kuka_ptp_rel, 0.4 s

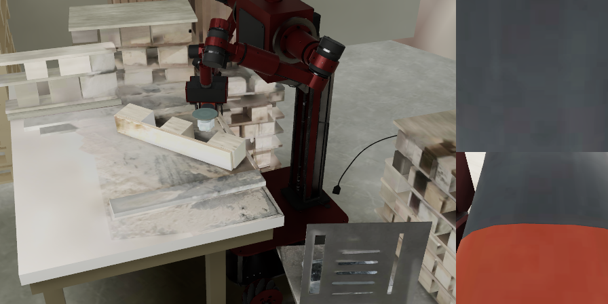R joints 115 -76 -124 -126 45 79 -7, 268 -24 163, 35 75 -55, 90 -43 -1, 59. L joints -25 97 31 -113 -107 35 10, 282 6 167, -11 -24 -96, -90 43 -1, 77. Camera 1002 1906 1270, -33 -78 -54, -92 39 0

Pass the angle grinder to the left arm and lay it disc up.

R: GRIP(18.7)
L: PTP_REL {A1 0.71, A2 0.59, A3 1.07, A4 -0.05, A5 1.31, A6 -1.07, A7 -0.53}
L: GRIP(34.0)
